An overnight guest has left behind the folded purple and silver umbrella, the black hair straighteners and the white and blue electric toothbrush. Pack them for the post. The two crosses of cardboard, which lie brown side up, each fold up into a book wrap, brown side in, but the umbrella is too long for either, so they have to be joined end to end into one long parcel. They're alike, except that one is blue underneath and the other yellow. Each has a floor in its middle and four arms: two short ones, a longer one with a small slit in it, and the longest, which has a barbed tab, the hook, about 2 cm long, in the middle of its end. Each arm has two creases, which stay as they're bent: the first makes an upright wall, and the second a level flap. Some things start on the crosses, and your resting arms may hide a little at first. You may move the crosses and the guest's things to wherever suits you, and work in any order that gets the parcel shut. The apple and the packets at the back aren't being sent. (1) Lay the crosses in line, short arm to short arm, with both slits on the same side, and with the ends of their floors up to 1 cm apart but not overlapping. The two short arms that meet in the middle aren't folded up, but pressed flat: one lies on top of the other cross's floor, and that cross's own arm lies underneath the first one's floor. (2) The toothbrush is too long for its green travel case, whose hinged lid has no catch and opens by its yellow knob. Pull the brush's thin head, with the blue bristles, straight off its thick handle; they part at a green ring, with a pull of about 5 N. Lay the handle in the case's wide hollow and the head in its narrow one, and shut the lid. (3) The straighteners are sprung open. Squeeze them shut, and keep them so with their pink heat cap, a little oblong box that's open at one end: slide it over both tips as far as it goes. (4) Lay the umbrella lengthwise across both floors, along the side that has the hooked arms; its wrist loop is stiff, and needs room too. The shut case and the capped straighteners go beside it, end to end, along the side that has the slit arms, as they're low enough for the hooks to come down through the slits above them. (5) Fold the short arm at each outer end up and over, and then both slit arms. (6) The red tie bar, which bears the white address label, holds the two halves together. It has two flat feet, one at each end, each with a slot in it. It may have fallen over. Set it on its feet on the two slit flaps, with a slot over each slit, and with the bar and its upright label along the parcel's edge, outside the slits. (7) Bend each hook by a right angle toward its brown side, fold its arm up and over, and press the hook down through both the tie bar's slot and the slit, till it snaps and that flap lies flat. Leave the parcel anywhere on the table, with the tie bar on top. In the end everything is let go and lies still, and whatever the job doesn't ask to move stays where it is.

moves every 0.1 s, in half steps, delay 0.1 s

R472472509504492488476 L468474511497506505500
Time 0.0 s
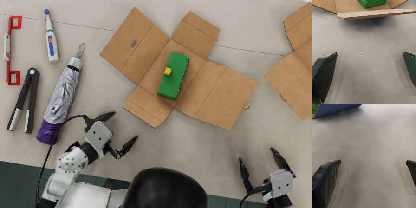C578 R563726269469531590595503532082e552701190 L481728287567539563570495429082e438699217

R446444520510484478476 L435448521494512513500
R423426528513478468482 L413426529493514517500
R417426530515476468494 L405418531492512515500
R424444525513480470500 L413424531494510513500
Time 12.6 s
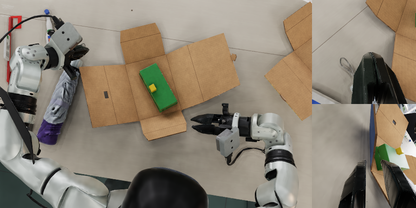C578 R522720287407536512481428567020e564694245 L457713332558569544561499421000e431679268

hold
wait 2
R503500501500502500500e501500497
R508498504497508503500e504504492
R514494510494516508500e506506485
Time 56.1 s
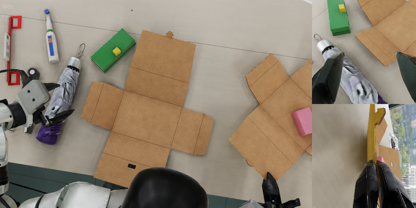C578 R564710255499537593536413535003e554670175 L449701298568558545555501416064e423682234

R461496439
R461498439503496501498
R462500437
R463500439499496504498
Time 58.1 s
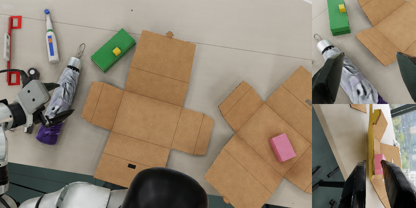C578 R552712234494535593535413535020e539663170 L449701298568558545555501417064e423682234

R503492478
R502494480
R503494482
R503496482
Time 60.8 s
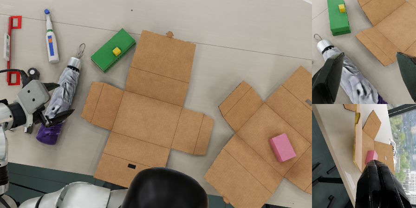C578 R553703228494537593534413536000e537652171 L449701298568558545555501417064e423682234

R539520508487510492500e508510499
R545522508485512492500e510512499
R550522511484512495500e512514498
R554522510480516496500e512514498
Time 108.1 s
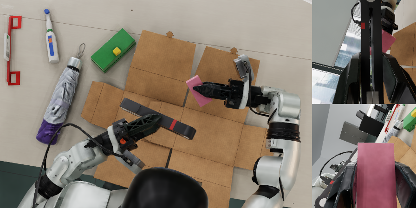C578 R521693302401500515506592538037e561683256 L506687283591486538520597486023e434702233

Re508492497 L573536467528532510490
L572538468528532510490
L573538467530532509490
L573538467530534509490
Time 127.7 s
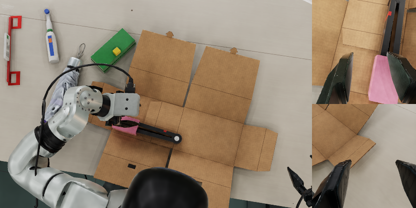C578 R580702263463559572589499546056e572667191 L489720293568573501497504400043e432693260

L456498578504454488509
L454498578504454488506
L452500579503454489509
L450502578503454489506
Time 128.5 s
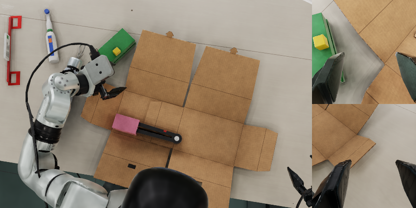C578 R580702263463559572589499546056e572667191 L477720318568562538547502412064e435698259

L466500545503474497506
L466498549503472495500
L473500532501480497500
L477500527501482497506
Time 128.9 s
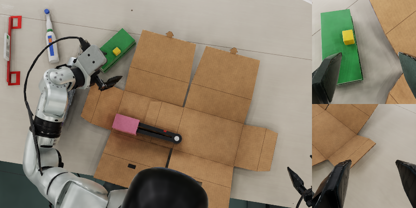C578 R580702263463559572589499546056e572667191 L473721325565560548559501419070e437699261

L478500524502484499506
L479498526504484499500
L480498523502486499500
L484498520502488499500
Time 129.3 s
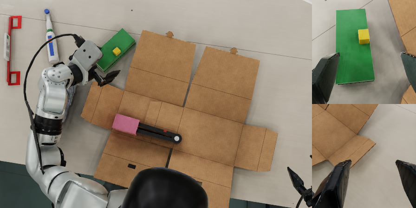C578 R580702263463559572589499546056e572667191 L470721328561558553566500425076e438700262

L484498520502490499500
L483498518502490499500
L485496518502490499500
L487496513503492501500
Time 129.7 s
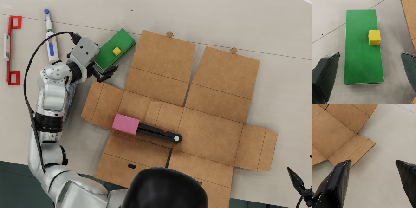C578 R580702263463559572589499546056e572667191 L469721331559558556570499428076e439700263

L492496507
L493498504
L495496504
L495496504
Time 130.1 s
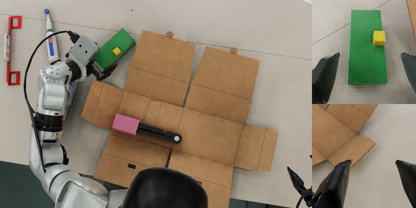C578 R580702263463559572589499546056e572667191 L468721332558558558571499430076e440700263

L495496504
L497496503
L497496503
L498498501
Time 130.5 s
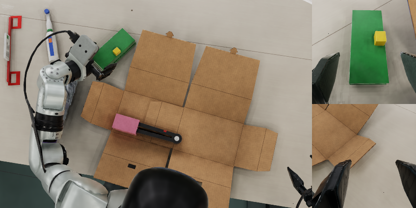C578 R580702263463559572589499546056e572667191 L468721332557558558572499430076e440700263

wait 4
L506516506
L511528513
L514536516
L515534512
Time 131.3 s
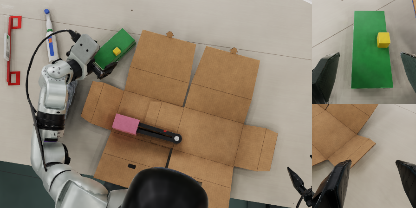C578 R580702263463559572589499546056e572667191 L468723334557557559572500431076e441700264

L513524508
L513520506
L510518505
L512518504
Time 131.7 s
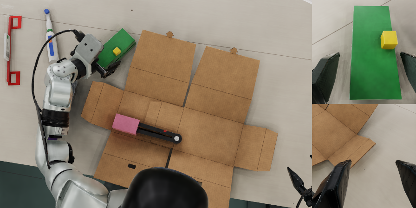C578 R580702263463559572589499546056e572667191 L470727335557557559572500431076e443701265

L513518506
L513518506
L510516505
L509510501
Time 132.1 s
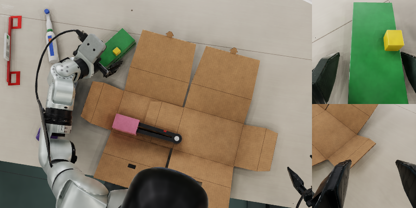C578 R580702263463559572589499546056e572667191 L470729337556557559572500431076e444702266

L508504499
L508502499499502498460
L508502499499502498460
L508502499499502498460
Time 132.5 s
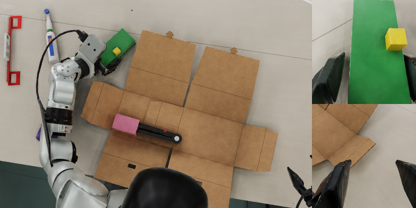C578 R580702263463559572589499546056e572667191 L471730337556557559572501431058e444702266

L508502497499502498460
L506502498499500498460
L504502499499500498460
L503502497
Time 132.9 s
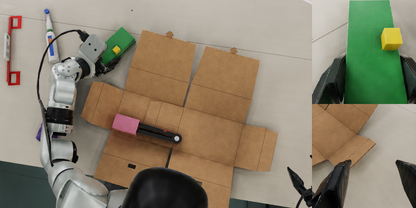C578 R580702263463559572589499546056e572667191 L471730337557557559572501431052e445702266

hold
hold
hold
hold
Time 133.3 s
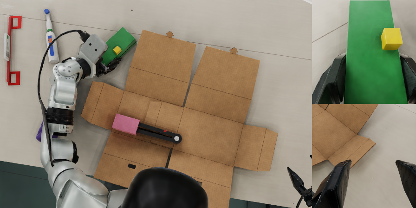C578 R580702263463559572589499546056e572667191 L472730337557557559572500430052e445702266

hold
L497480499
L498456501
L498426501
L500402506
L502424506
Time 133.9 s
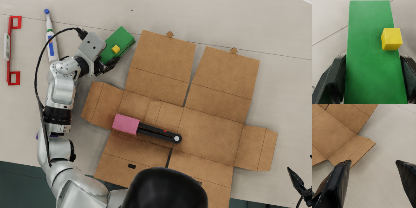C578 R580702263463559572589499546056e572667191 L471724336556559558572499431052e443700267

L501458504
L501482504
L498484507
L498484507
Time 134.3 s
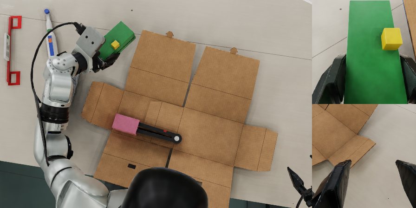C578 R580702263463559572589499546056e572667191 L471719336557559558572498431052e442698268

L500488506
L499490504
L501494504
hold
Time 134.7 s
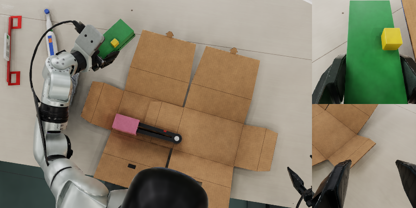C578 R580702263463559572589499546056e572667191 L471717337557557559572500431052e442698268

hold
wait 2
L496500495e495500497
L489496485502502499490e485498486
L477490470503506497490e471496470
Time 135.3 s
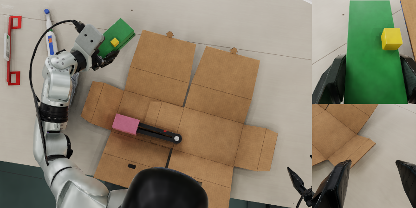C578 R580702263463559572589499546056e572667191 L471717336557557559572500430052e441698268

L472478452504510494490e458492457
L474464439508516493490e451484447
L484452427509522495490e447476442
L498446418509530497490e449466441
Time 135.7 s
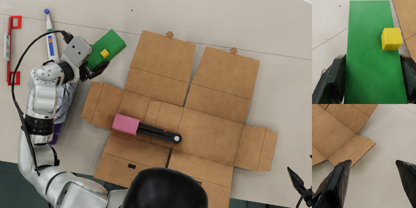C578 R580702263463559572589499546056e572667191 L465715327561556556568500426052e434696260

L514444409508536499490e454456444
L526448405504540499490e460452448
L537454408500540500490e467450458
L538462418497536499490e477454468
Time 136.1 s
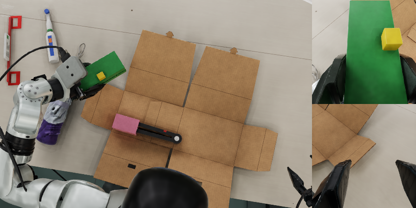C578 R580702263463559572589499546056e572667191 L467707311571556543551502414052e426688250

L534474430496530499490e484462476
L521482455497520499490e491476484
L508490479499508498490e496490493
L499496496
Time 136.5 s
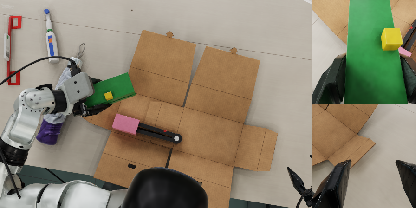C578 R580702263463559572589499546056e572667191 L472703300577557529535501406052e423682247

L496500499
L494502500
L494502500
L492502503
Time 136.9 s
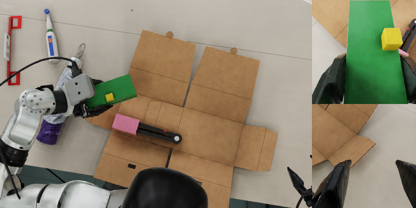C578 R580702263463559572589499546056e572667191 L473702300577557529534502406052e423682246

L494502502
L494502502
hold
hold
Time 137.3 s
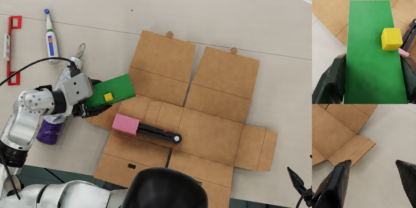C578 R580702263463559572589499546056e572667191 L472703300577557529535501406052e423682246

hold
hold
L528500489500508500490
L555500475500516500490
L575502465498522501490
